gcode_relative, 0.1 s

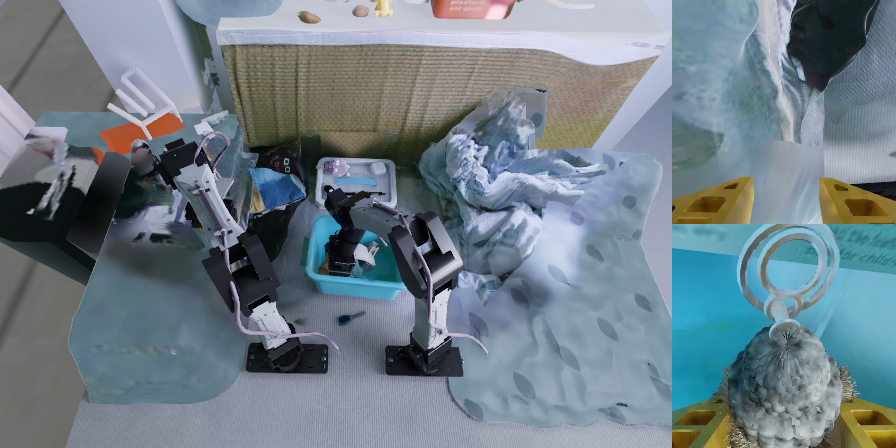R 220 68 58, -31 34 -89, -95 -16 27, 38. L 254 332 219, 1 0 -100, -10 -100 0, 32. Camera -188 47 994, 51 1 -86, 2 -100 0

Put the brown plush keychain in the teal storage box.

T1 G91 G1 X-0.3 Y0.3 Z-0.2 A0.0 B0.0 C0.0 S35.0
T2 G91 G1 X0.0 Y0.0 Z0.0 A0.0 B0.0 C0.0 S32.6
